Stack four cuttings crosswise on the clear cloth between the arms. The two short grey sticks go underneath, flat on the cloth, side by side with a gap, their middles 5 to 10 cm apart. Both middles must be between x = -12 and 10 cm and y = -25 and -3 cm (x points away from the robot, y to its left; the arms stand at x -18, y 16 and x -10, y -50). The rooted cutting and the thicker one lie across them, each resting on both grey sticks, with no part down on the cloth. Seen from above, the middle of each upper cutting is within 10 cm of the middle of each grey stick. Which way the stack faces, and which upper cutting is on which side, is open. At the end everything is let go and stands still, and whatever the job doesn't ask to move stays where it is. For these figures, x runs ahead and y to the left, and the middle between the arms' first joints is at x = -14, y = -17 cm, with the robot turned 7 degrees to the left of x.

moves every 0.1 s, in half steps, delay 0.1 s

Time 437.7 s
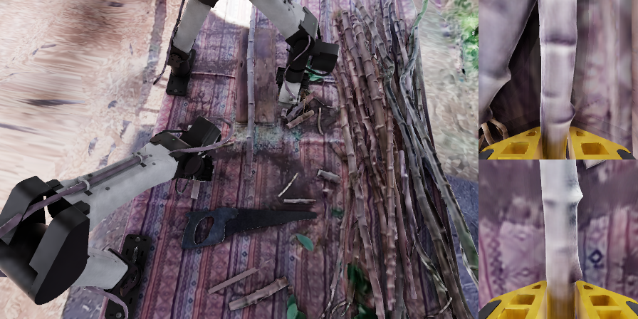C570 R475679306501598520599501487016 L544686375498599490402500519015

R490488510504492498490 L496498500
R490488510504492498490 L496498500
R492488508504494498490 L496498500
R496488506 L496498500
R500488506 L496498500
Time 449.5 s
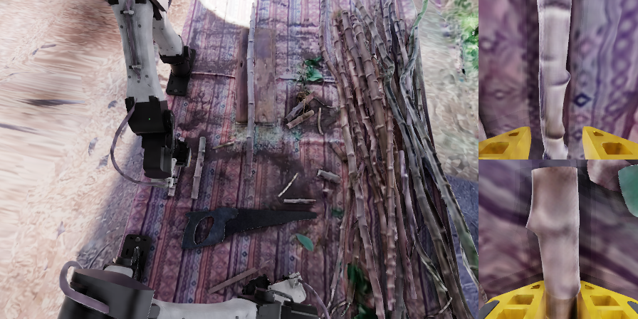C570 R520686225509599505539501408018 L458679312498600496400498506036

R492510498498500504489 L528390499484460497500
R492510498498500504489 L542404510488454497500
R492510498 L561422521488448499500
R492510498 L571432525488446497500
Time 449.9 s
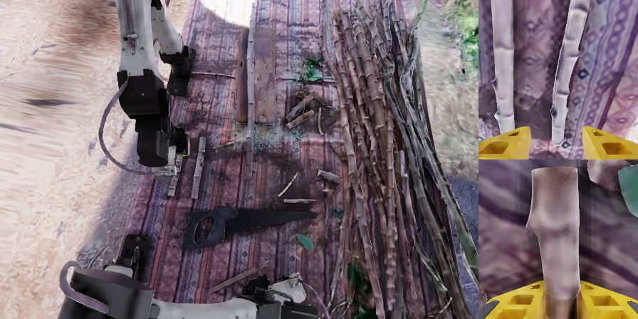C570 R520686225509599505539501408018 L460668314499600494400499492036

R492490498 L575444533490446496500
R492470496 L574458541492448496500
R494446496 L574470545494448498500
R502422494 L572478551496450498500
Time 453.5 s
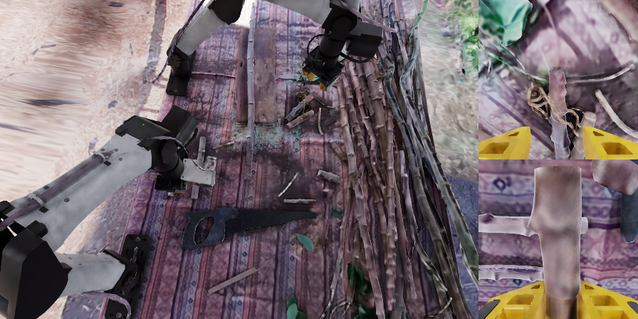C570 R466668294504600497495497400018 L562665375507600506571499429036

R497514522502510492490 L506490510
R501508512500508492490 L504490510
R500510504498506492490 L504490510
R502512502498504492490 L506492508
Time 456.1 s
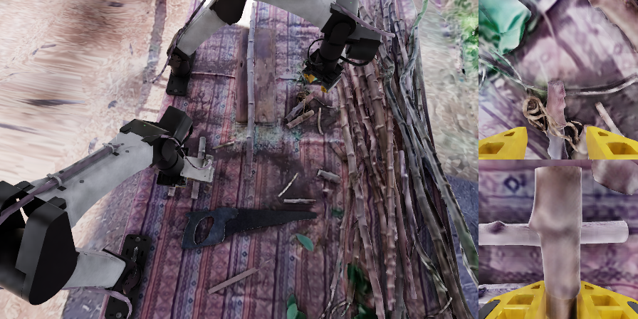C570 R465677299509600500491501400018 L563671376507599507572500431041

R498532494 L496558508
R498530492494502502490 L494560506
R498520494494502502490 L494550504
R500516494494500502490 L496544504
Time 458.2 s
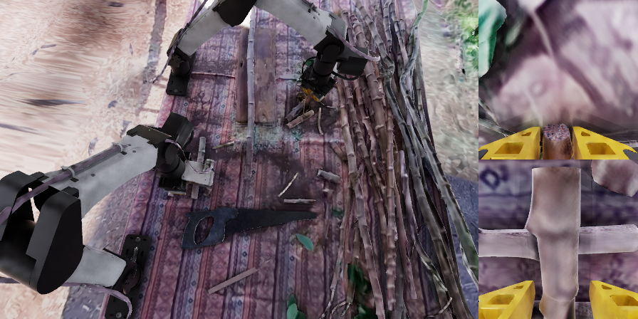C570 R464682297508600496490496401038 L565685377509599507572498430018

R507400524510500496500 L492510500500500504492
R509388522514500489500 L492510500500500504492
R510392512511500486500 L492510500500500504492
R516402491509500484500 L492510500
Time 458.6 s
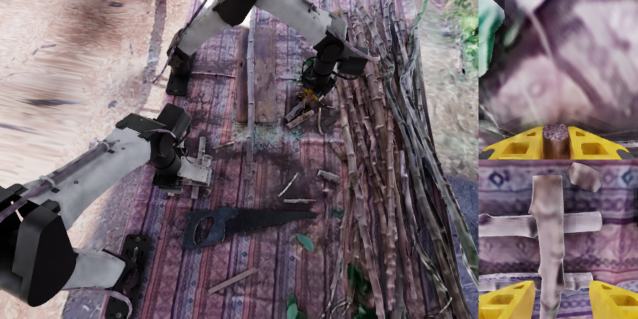C570 R464671296508599493490494401038 L565685377509599506572498430014

R523410479509500484500 L492510500
R530420463509500482500 L490496502
R538426452509498482500 L486480507
R544438442507498482500 L484470509
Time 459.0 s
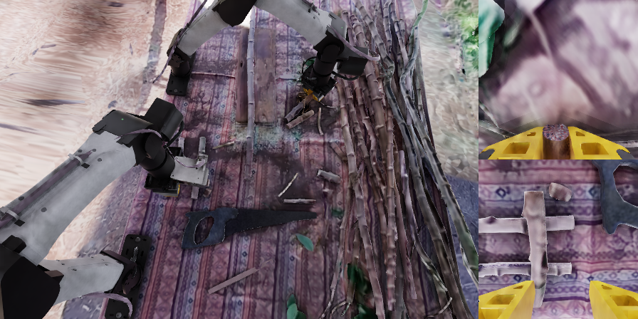C570 R466659291514599494490496401038 L565685377509599506572498430014

R541450432501496482500 L486460509
R537462424497496484500 L490440508
R537468418495496486500 L498420506
R537470418495494486500 L510406502498500490490
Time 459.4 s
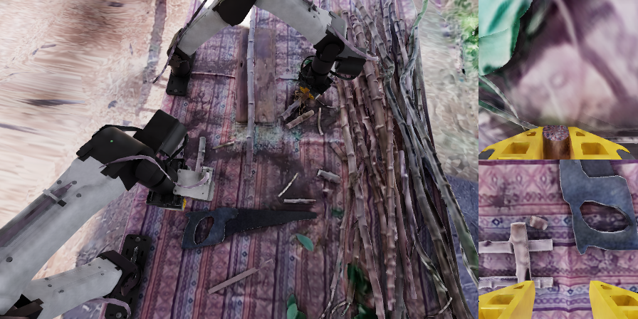C570 R473652281523597497489499401038 L560685379502600508571504430014

R535472418495492486500 L528394497495500482490
R533472419495492486500 L532404495495500480490
R533472419495492486500 L528418495495500480490
R533474419493490486500 L524432495495500482490
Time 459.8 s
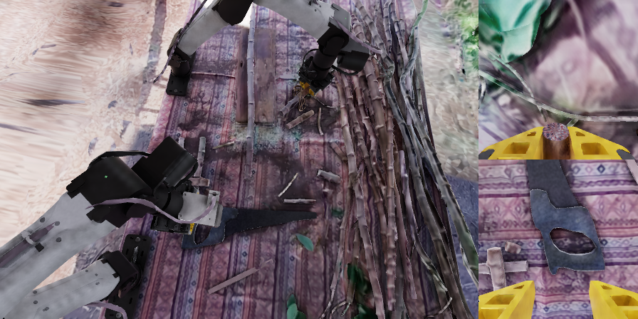C570 R479649270529596496488500401038 L560680379500600508571506430014

R531474421493490486500 L520436497497500484490
R533474427493488486500 L520436497497500484490
R533472429495488486500 L520436497497500484490
R533474429496488488500 L520444497497500484490
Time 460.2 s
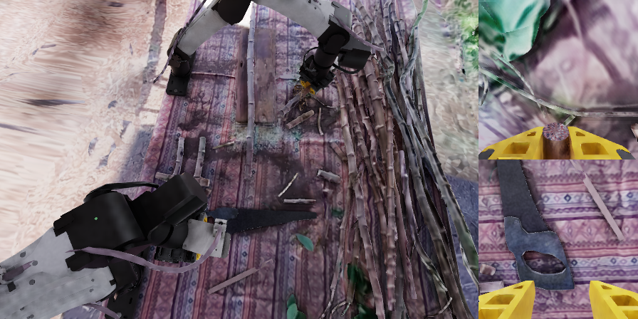C570 R486645254537593494486499401038 L561678379502600508571504430014

R527476435498486490500 L512464498498500490490
R516484461498484494500 L504488500
R513486471500484494500 L498504500
R513486473502486494500 L498508502
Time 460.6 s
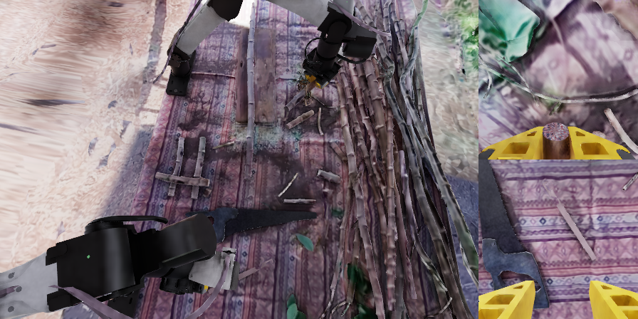C570 R491642244541591491486497401038 L563671378509599507571498430015

R513484471502490492500 L500508500
R509486478502488494500 L500506500
R506488490504490494500 L500506500
R504488494504490496500 L500506500
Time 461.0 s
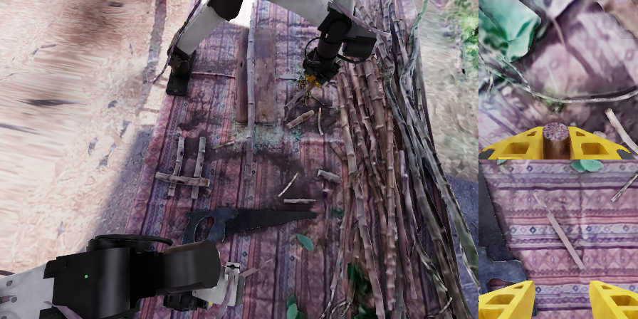C570 R493641237544589491489496401038 L563671378508599507571499430015

R506488496504492496500 L500506500
R506486494504494494500 L500506500
R508486492504494494500 L500506500
R508484492506496494500 L498508500
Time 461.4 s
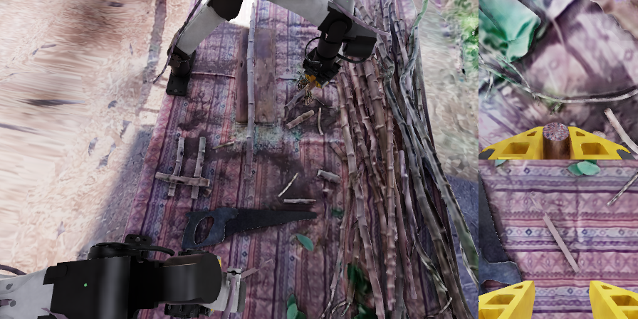C570 R494640236545589492490496401038 L563671378509599507571499430015

R510484492506496494500 L498508500
R508484500506494494500 L498508500
R506484504504494494500 L498508500
R506486508504494494500 L498508500
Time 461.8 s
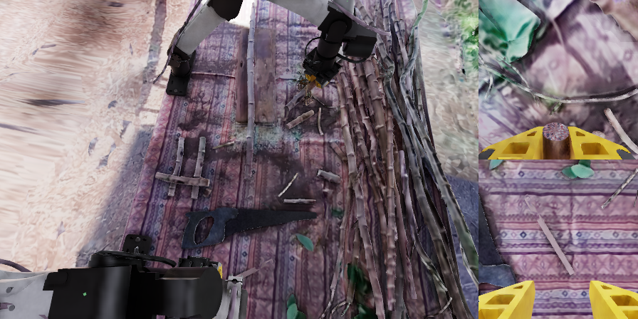C570 R495640233545589492490495401038 L563671378509599507571498430015

R506486506506496494500 L498508500
R504486506506498496500 L498508500
R502486506506498496500 L498506500
R504486506504498496500 L498504500
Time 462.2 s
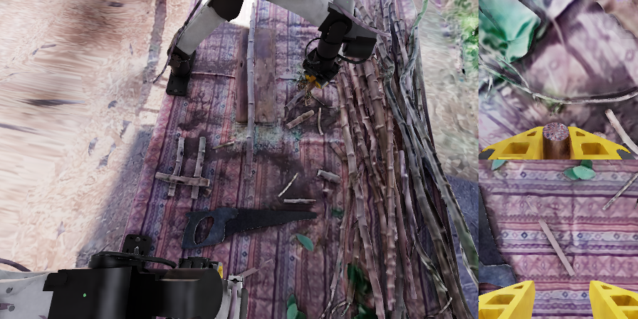C570 R495640233546589492491496400038 L563671378508599507571499430015

R504486504
R504486502
R502488500
R500492500
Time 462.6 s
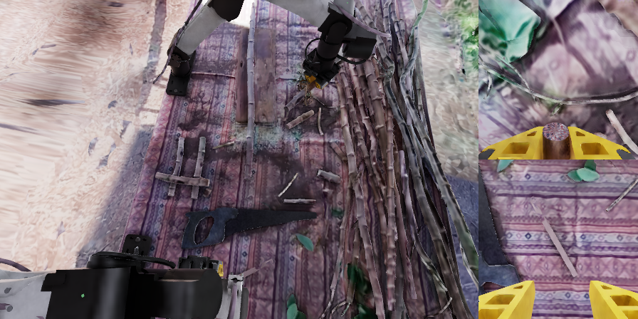C570 R496639234547588494492498400038 L563671378508599507571499430015

R500496500
hold
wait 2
L498486500
L498472500
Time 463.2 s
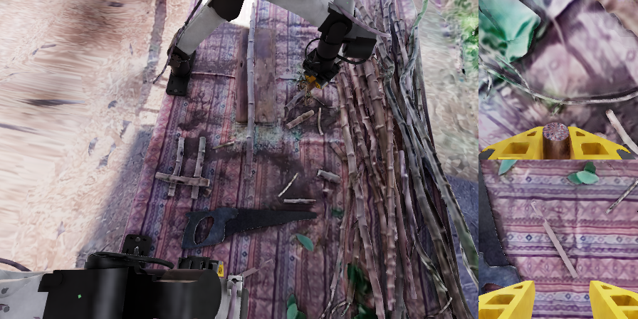C570 R496638234547588494492498400038 L563671378508599507571499430015

L502446498
L512426496498500492490
L497426484498504492490
L481434471498508492490
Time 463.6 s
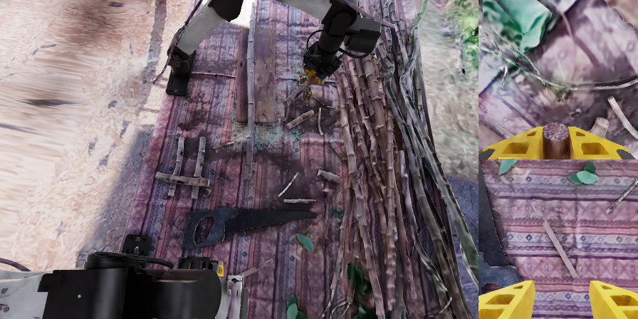C570 R496638234547588494492498400038 L561665379505600507571502430015

L458446458500514492490
L446442444498520488490
L433446439498524490490
L435456441498524488490
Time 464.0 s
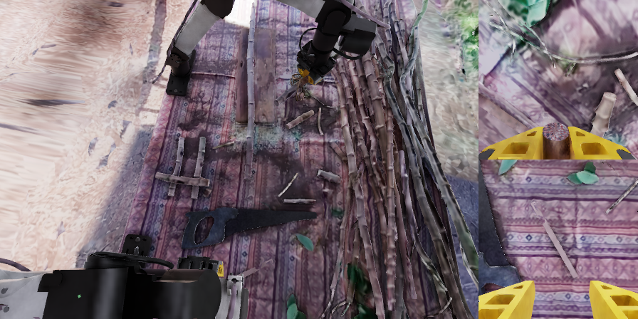C570 R496638234547588494492498400038 L553661374503600507567504426015

L434468443498522490490
L432472445498522492490
L434474445498522490490
L434474445496522490490
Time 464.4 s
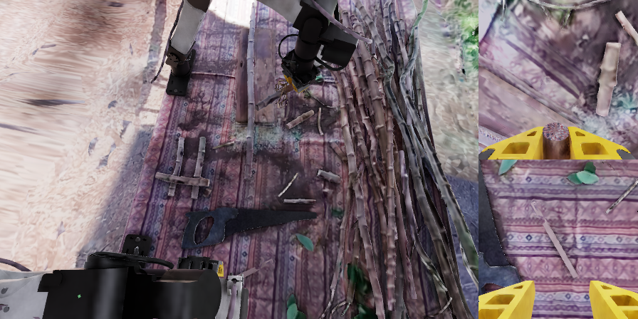C570 R496638234547588494492498400038 L542659365504600507557503418015

L432474445496522490490
L432474445496520490490
L432476445496520490490
L434478445496518492490
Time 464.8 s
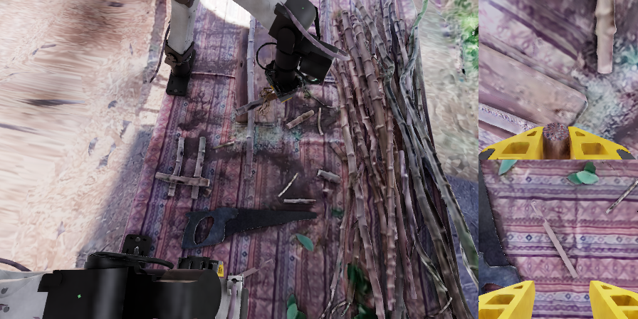C570 R496638234547588494492498400038 L531659357505600506545503411015

L434480447496518492490
L434480447496516492490
L432480447494516490490
L432480447494516490490
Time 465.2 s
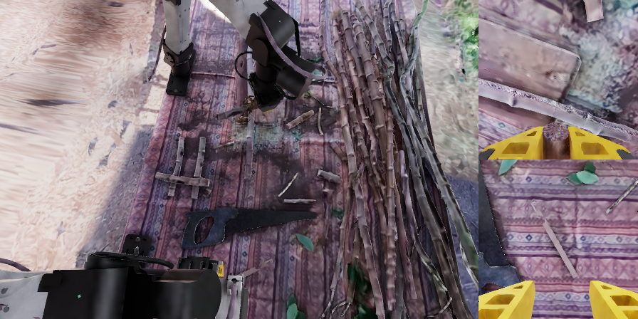C570 R496638234547588494492498400038 L519658348506600506534503406015

L432480449494516492490
L432482449494516492490
L432484451494514492490
L430484449494514492490
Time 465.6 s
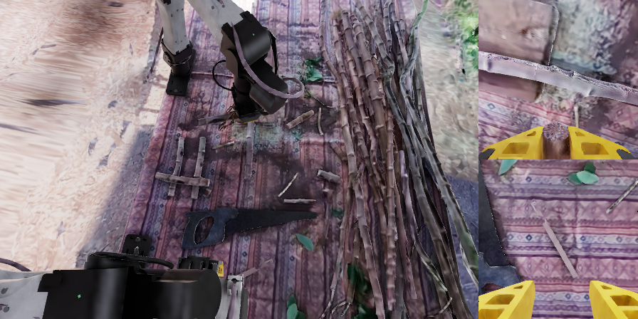C570 R496638234547588494492498400038 L509658341507600505524503403015

L432486449494514492490
L432488451494516492490
L434496453494514492490
L434502453494514492490
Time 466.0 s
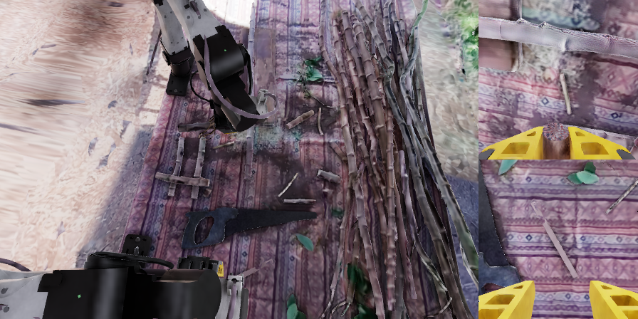C570 R496638234547588494492498400038 L496658331507600503511503401015

L440518456494514494490
L446528462496514494490
L463524478498508496490
L473532485500506496490
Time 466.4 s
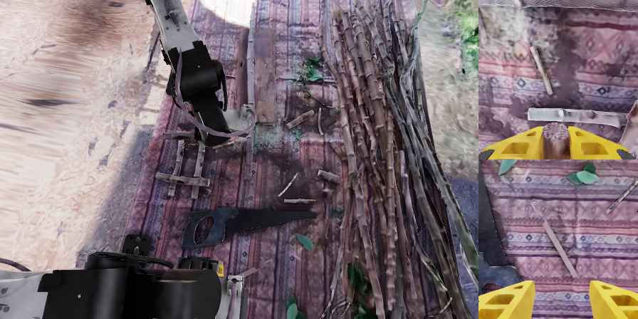C570 R496638234547588494492498400038 L487661324509600500502499400015

L482538489500506496490
L482542491502506498490
L482536495502506498490
L488524497
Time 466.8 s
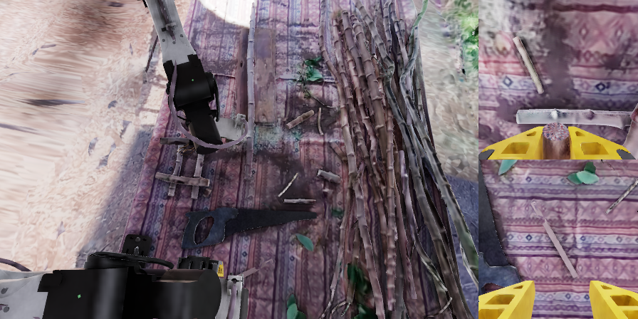C570 R496638234547588494492498400038 L484667322509600499497499400015

L490520498
L494520496
L492522498
L492522498
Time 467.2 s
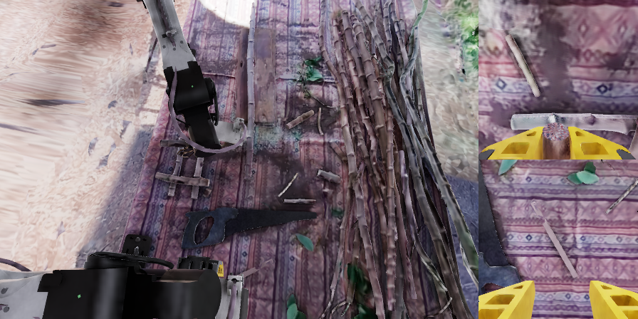C570 R496638234547588494492498400038 L483670322509600499496499400015

L492522498502504498490
L492522498
L492516498
L494510498
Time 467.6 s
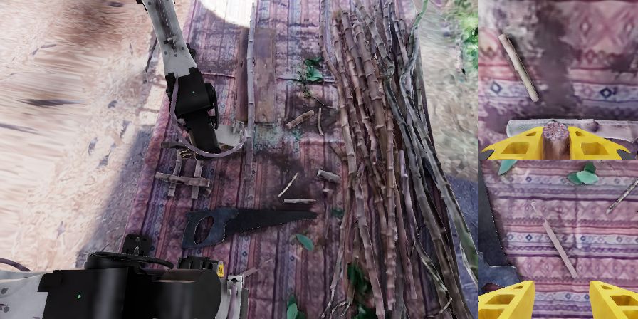C570 R496638234547588494492498400038 L483673321509600499496500400015

L494504498
L494504498
L494504498
L494504498
L496502500
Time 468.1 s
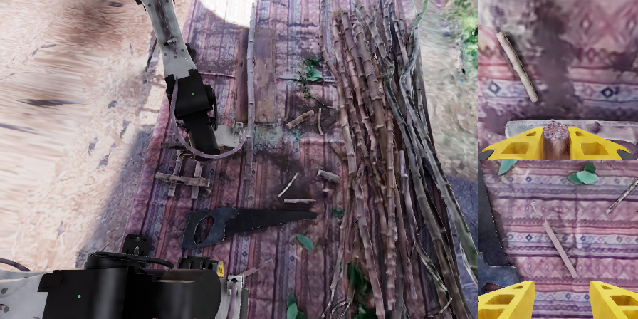C570 R496638234547588494492498400038 L482674321509600499495500400015

hold
hold
L504498500
L502498498
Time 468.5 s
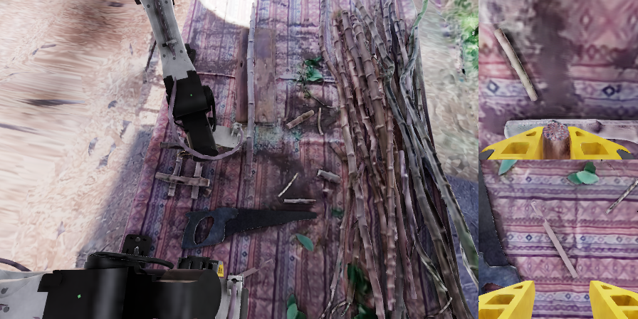C570 R496638234547588494492498400038 L482674321509600500494500400015

L502498500
L500498500
hold
L496512496
L492526494
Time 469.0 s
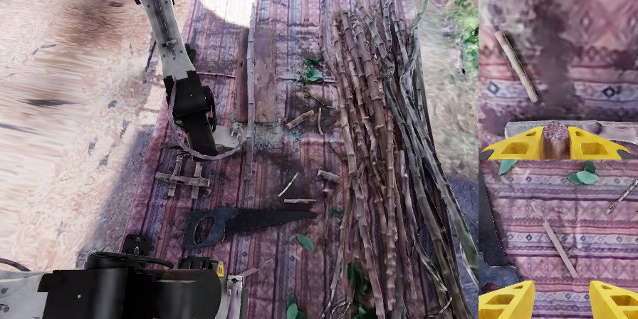C570 R496638234547588494492498400038 L482674321510599500494500400015

L492534496
L496540502
L500536504
L500530506
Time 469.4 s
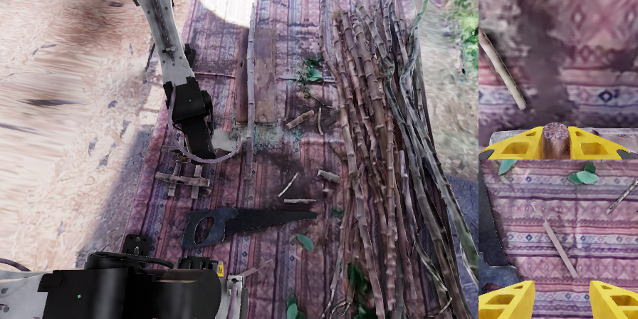C570 R496638234547588494492498400038 L481679320511599497493498400015

L500520506
L500514504
L500510504
L500510504
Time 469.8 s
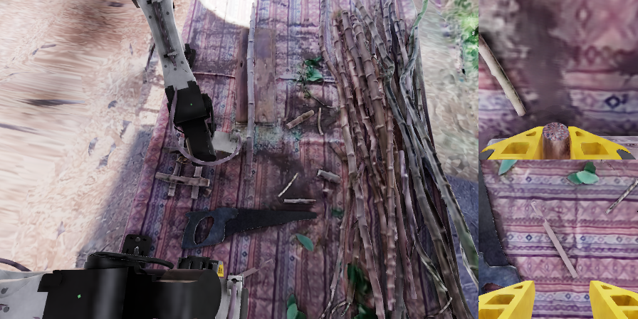C570 R496638234547588494492498400038 L481681320511599498493499400015

L500510504
L502510504
L502508502
L502504502
L500500500500498500522
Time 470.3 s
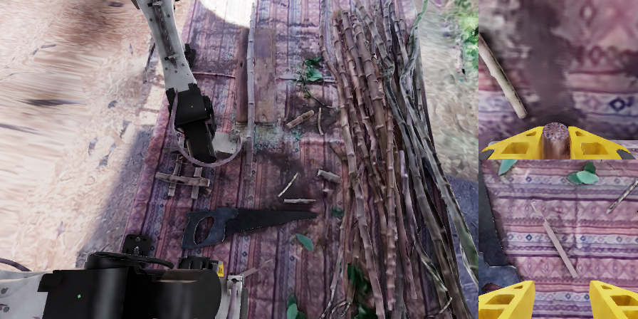C570 R496638234547588494492498400038 L481682321510599499494500400015

L500500500498498500522
L500500500498500500515
hold
hold
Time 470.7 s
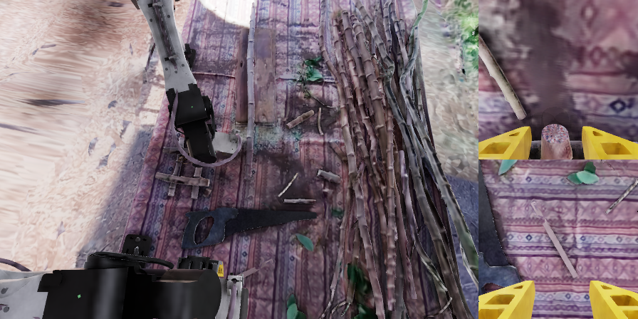C570 R496638234547588494492498400038 L481682321510599499494500400035

hold
L500476500
L500454498
L500426494
L501398480490500494500
L507386482485502487500
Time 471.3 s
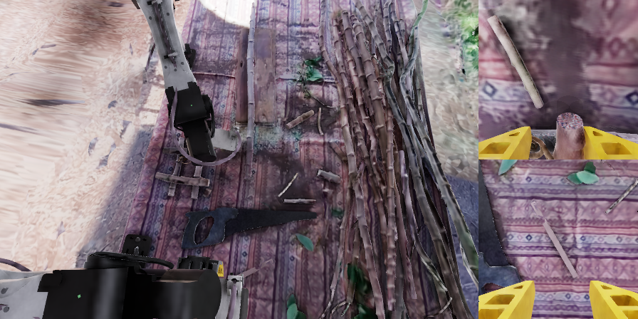C570 R496638234547588494492498400038 L480679323509600504494505400035

L510386492485500481500
L519400513487502475500
L527412529489500472500
L538426548491500470500
